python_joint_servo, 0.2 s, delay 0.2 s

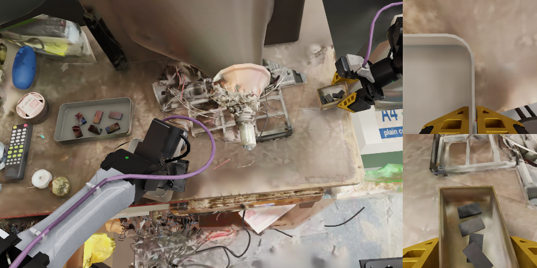R joints -7 137 102 -69 -51 -105, 416 -232 52, -6 79 -61, 100 4 -4, 52. L joints -31 81 47 -38 -5 -14, 252 173 76, 30 -8 -95, -28 -96 0, 2. Camera -13 6 869, 40 11 -91, -5 -99 -15
right.servo_j([-0.121, 2.385, 1.776, -1.209, -0.894, -1.830])
right.gripper.move(0.052)
left.servo_j([-0.544, 1.422, 0.812, -0.659, -0.083, -0.246])
left.gripper.move(0.002)

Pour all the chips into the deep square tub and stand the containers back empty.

right.servo_j([-0.123, 2.335, 1.778, -1.225, -0.897, -1.829])
right.gripper.move(0.011)
left.servo_j([-0.551, 1.388, 0.845, -0.697, -0.092, -0.254])
left.gripper.move(0.000)
